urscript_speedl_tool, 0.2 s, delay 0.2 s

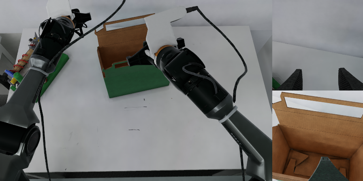R 21 538 377, -30 64 71, 92 0 39, 0. L -221 605 534, -14 64 76, 97 -5 22, 40. Camera 850, -1 91 42, 100 1 0

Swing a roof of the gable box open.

speedl(in_tool([-0.002, -0.002, 0.000, 0.01, 0.00, -0.02]), a=5) # right
rq_move(255) # right
speedl(in_tool([-0.056, -0.081, 0.057, 0.35, -0.21, -0.31]), a=5) # left
rq_move(145) # left
